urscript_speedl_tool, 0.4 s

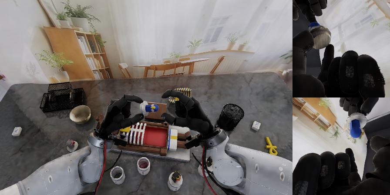R 48 413 325, -98 -21 0, -6 28 -96, 47, tips -26 -121 219, -10 -174 206, -6 -114 116, 1 -118 100, 4 -112 83. L -25 431 335, 94 -32 -11, -1 -35 94, 31, tips -17 146 196, -6 178 188, -14 134 98, -5 130 90, 3 129 80. Camera 711, -1 75 66, 100 2 0

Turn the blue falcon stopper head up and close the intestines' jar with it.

speedl(in_tool([0.013, 0.004, 0.023, -0.12, -0.06, -0.26]), a=5) # right
rq_move(122) # right
set_thumb([0.000, 0.000, 0.000]) # right
set_index([0.000, 0.000, 0.000]) # right
set_middle([0.000, 0.000, 0.000]) # right
set_ring([0.000, 0.000, 0.000]) # right
set_little([0.000, 0.000, 0.000]) # right
speedl(in_tool([0.000, -0.003, 0.000, 0.00, 0.02, -0.43]), a=5) # left
rq_move(255) # left
set_thumb([0.000, 0.000, 0.000]) # left
set_index([0.000, 0.000, 0.000]) # left
set_middle([0.000, 0.000, 0.000]) # left
set_ring([0.000, 0.000, 0.000]) # left
set_little([0.000, 0.000, 0.000]) # left
